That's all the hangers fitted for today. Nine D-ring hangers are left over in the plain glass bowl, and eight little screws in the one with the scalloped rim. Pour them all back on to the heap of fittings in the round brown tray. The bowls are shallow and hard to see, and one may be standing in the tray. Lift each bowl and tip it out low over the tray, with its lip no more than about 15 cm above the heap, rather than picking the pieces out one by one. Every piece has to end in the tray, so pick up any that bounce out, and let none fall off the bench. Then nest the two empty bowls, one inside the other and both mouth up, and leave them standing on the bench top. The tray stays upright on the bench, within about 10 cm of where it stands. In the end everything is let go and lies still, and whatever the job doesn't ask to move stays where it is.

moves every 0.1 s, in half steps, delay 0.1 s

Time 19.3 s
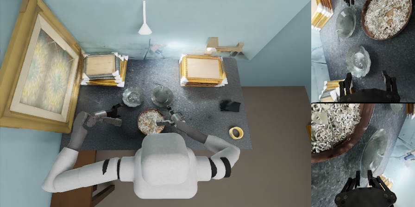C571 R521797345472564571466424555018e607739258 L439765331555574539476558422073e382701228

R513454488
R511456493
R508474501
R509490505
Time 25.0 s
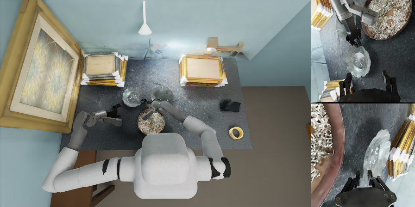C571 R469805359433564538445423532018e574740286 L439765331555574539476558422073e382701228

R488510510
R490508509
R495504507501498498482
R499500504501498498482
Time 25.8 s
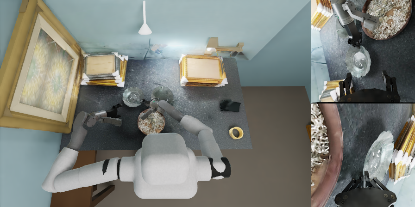C571 R467808360433564538444423532003e570740287 L439765331555574539476558422073e382701228

R501490503
R501482503
R499466504
R498452506
R497444507
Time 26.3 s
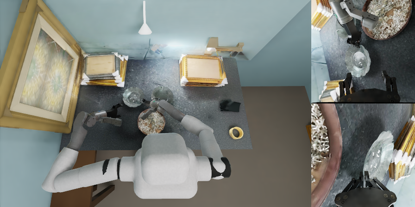C571 R467805360434565537443424533003e571739287 L439765331555574539476558422073e382701228

R497444509
R497454507
R497462507e513488511
R498478506e509490510
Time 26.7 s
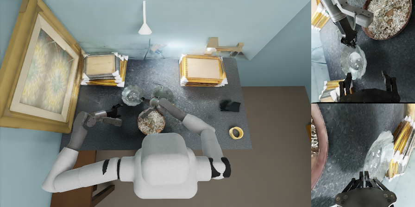C571 R467797360434565537444424533003e574738288 L439765331555574539476558422073e382701228

R498486506
R497492503
R498490506
R498490506
R498492506
R499492504
R499492504
R499492504
R499492504
R497492503
R497492503
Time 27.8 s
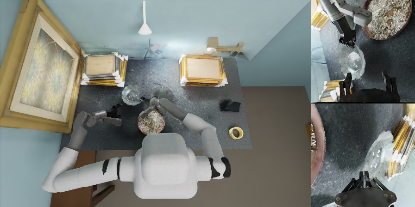C571 R467796360434565537444424532003e575737289 L439765331555574539476558422073e382701228

R499494504
R499494504
R499496504
R499496502
R499496502
R499496502
R499496502
R499496502
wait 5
R515498476500494500498
R531494450501486498498
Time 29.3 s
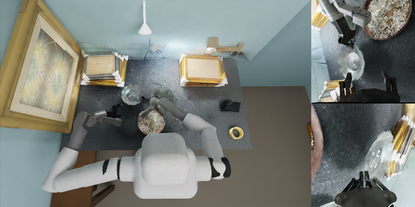C571 R467794360433564537444423532003e576737289 L439765331555574539476558422073e382701228

R527502457501490498498
R526502454500490500498
R532498442498486499498
R542502432498482499498
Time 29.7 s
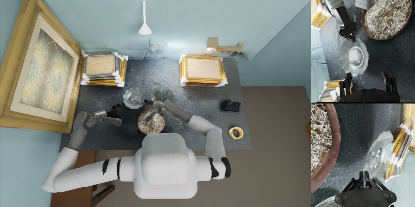C571 R473793352430564532442423527003e584737286 L439765331555574539476558422073e382701228

R525502456498488499498
R525502456498490499498
R530500443500486500498
R540504432499482497498
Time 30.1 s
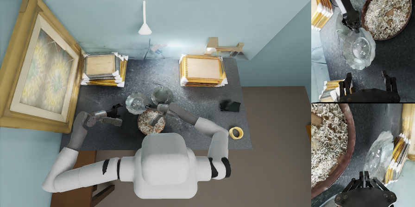C571 R479792342428564526439423521003e593736283 L439765331555574539476558422073e382701228

R526504454499488497498
R525502456498490499498
R532504442500486500498
R541508430498482499498
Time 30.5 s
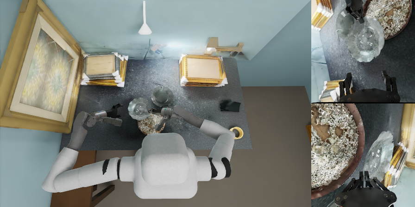C571 R485792333426565519437424515003e601733279 L439765331555574539476558422073e382701228

R526506454498488499498
R525506456498490499498
R530506441498486499498
R540512427499482497498
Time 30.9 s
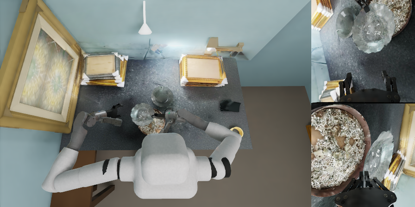C571 R491792323425565512436424510003e608730275 L439765331555574539476558422073e382701228

R526508454498488499498
R526506454494488498498
R530504441490486498498
R538506431488484498498
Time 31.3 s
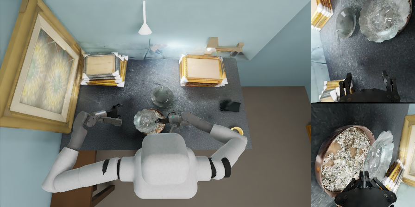C571 R498793313425566503434425505003e613727272 L439765331555574539476558422073e382701228

R538504431482482496498
R539502429479482492498
R535500440481484493498e512492490
R523496449477492494498e505498493
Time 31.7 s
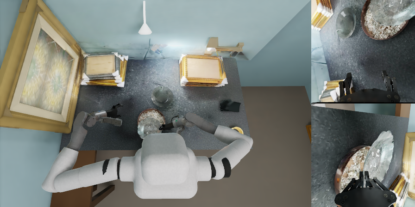C571 R505793299428568486431428505003e618723270 L439765331555574539476558422073e382701228

R513494454471500491498
R500492466467506490498
R490490481467512490498
R482490491467514492498
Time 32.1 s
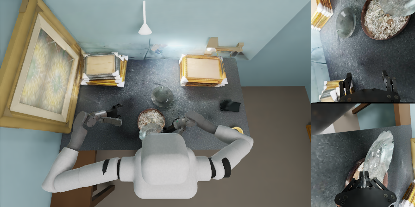C571 R507791291432568473427435521003e617723270 L439765331555574539476558422073e382701228

R482492491467514492498
R482492496466514494498
R484492498468514494498
R484490503470514495498
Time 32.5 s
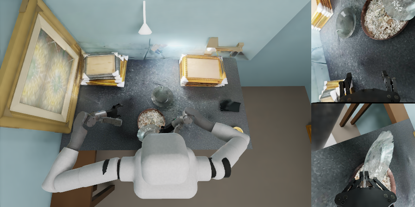C571 R504789290432564464428447544003e614724274 L439765331555574539476558422073e382701228

R485486505472512496498
R486484508474512497498
R487484512475512499498
R488484515475512499498
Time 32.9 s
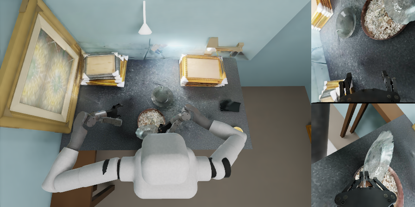C571 R501785291429558459432459561003e611726277 L439765331555574539476558422073e382701228

R488484515475512499498
R490480515475510499498
R490480515474510501498
R490478520474512501498
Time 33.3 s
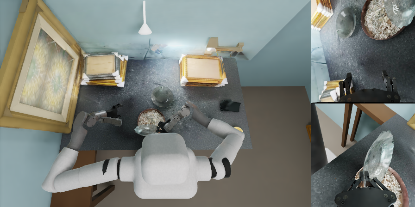C571 R498781294426550455437472572003e609726279 L439765331555574539476558422073e382701228

R493480519474512501498
R493480519475512504498
R493482519475512504498
R495484519473510503498e494492517
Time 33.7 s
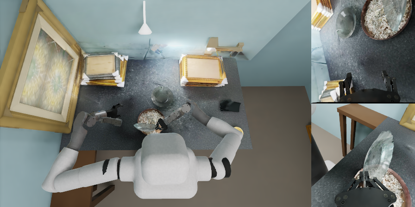C571 R497776299421540453444485582003e607727280 L439765331555574539476558422073e382701228

R497484518473510503498e496490518
R500494511487506501498
hold
R500504496
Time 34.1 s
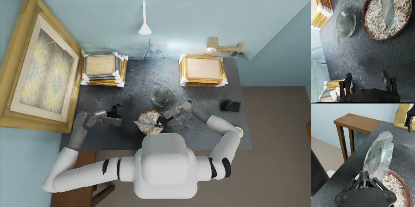C571 R496773302418532454450496586003e606726282 L439765331555574539476558422073e382701228

R501502496
R501502496
R500502496
R500502496
R500502496
R500502496
R500502496
R500502496
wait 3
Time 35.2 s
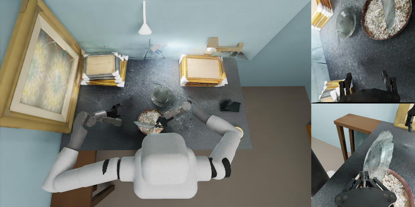C571 R496774301418532453450496586003e607726282 L439765331555574539476558422073e382701228

hold
R513502522515502495498
R526506546529504490498
R532504563538506489498
R531504565540506489498
R530508562538506489498
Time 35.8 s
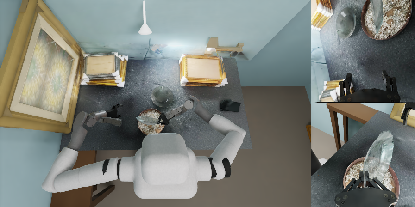C571 R501776310419546463451482585003e610723282 L439765331555574539476558422073e382701228

R532512563538506489498
R532516563538506489498
R532518563538506489498
R530518562538504489498
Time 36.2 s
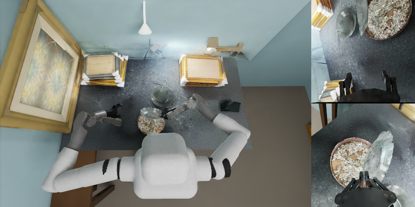C571 R507780322423561481452464580003e613719281 L439765331555574539476558422073e382701228

R529518564536504488498
R529518564536506488498
R532518563538506489498
R532520563538506489498
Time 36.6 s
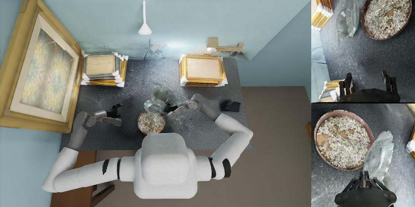C571 R513785335428570501450448569003e615717280 L439765331555574539476558422073e382701228

R532524563536506488498
R531526561536506490498
R530524556531506490498
R525518537520506492498
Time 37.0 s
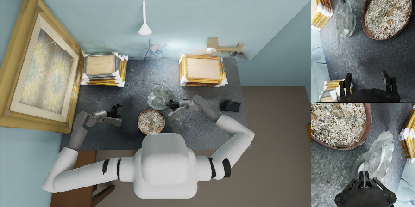C571 R519790347434572522448435555003e616717279 L439765331555574539476558422073e382701228

R518512532517504494498
R518512532519504494498
R517512530517504496498
R512510524512502496498
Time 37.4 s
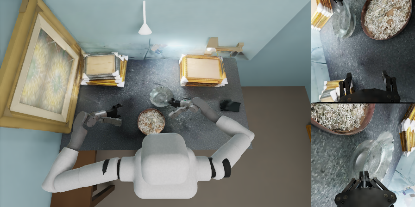C571 R522793354438571533446431548003e617717278 L439765331555574539476558422073e382701228

R510506519510502497498
R506502517510502497498
R507504515508502496498
R508504518508502496498
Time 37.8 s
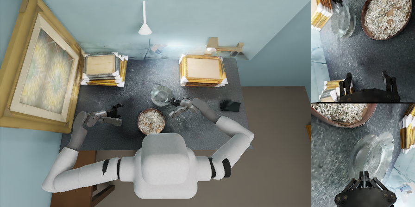C571 R524794356440570538445429544003e616718278 L439765331555574539476558422073e382701228

R508502518510502497498
R508502518510502497498
R505502510506502500498
R504500508
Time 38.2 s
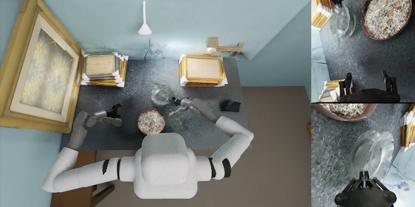C571 R525795359441569542444428541003e616718278 L439765331555574539476558422073e382701228

R502498505
R504496506
R502496505
R502496505
R502496505
R502496505
R502496505
R502496505
R500498504
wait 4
R498510506
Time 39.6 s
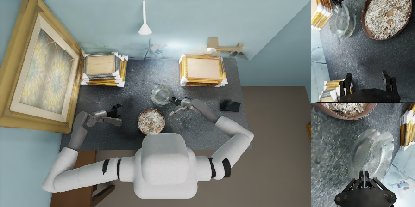C571 R526795359441569543445427541003e616719278 L439765331555574539476558422073e382701228

R495522509
R494530504
R494530498
R497526497
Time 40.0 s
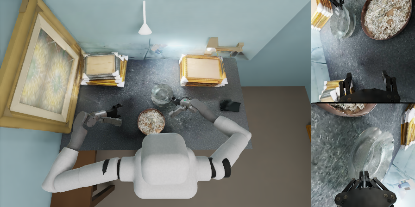C571 R525799362441568543445427540003e614720279 L439765331555574539476558422073e382701228

R497522497
R497518497
R498516495
R498510495498498499514
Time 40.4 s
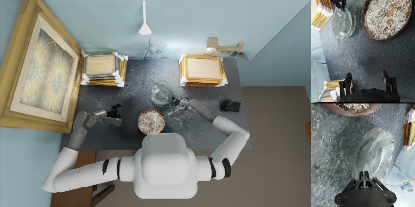C571 R525802362441568543445427540003e612722280 L439765331555574539476558422073e382701228

R500506494498498499512
R500504496498500499509
R501504496
R501504496
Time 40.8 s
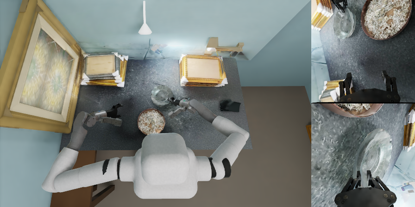C571 R524803362441569543445427540014e612722280 L439765331555574539476558422073e382701228

R500504496
R500504496
R507498492
R514492486
R527480480
R535472475
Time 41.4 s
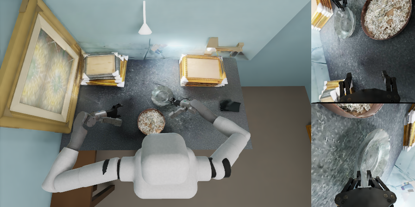C571 R526801360441569543445427541014e614720278 L439765331555574539476558422073e382701228

R537462475
R537458475
R529444479501500498540
R525430484501500498540
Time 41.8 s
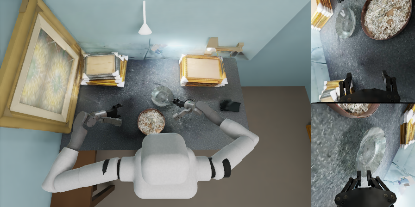C571 R532793355441569543445427541020e621715273 L439765331555574539476558422073e382701228

R515422493500498500540
R512424496501498498527
R507454498503500499515
R504484500502500501506
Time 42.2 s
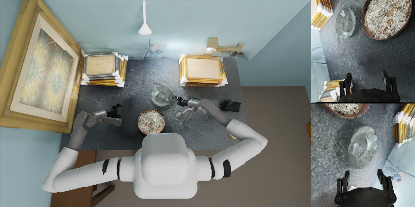C571 R535779353441569542444427540068e626708270 L439765331555574539476558422073e382701228

R503502497
R503504497
R504504500
R504504500
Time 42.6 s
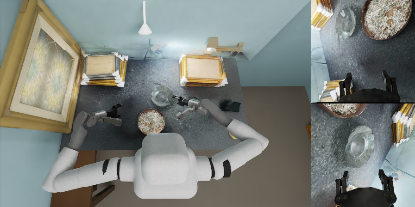C571 R535777353441568543445427540071e626707270 L439765331555574539476558422073e382701228

R505504498
R503504497
R503504499
R503504499
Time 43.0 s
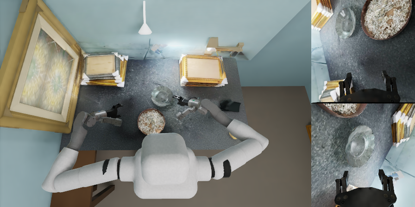C571 R535777353441568543445427540071e626707270 L439765331555574539476558422073e382701228

R503504497
R503504497
R503504499
R503504499
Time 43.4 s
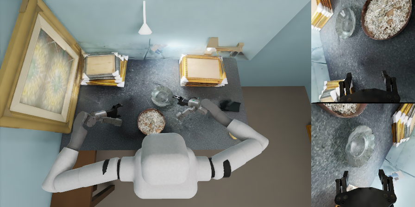C571 R535777353441568543445427540071e626707270 L439765331555574539476558422073e382701228

R503504497
R503504497
R503504499
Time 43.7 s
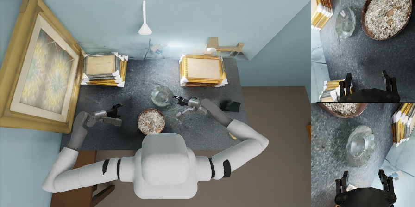C571 R535777353441568543445427540071e626707270 L439765331555574539476558422073e382701228

R503504499
R503504497
R503504497
R503504499
R503504499
R503504499
done
